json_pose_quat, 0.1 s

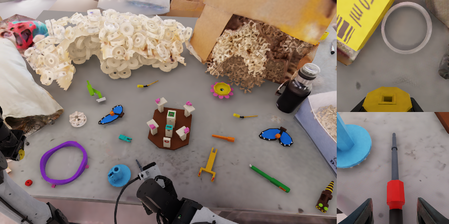R 171 -10 61, 58 44 -69, 60 -80 -1, 44. L 227 493 53, -2 15 -99, 99 12 0, 37. Camera -48 -95 761, 60 7 -80, 12 -99 0
{"right": {"position": [0.171, -0.010, 0.061], "rotation": [0.128, -0.871, -0.291, -0.374], "gripper": 0.044}, "left": {"position": [0.227, 0.493, 0.053], "rotation": [0.059, -0.662, -0.745, -0.049], "gripper": 0.037}}

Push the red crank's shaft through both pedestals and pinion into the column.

{"right": {"position": [0.178, 0.001, 0.053], "rotation": [0.139, -0.865, -0.300, -0.378]}, "left": {"gripper": 0.026}}
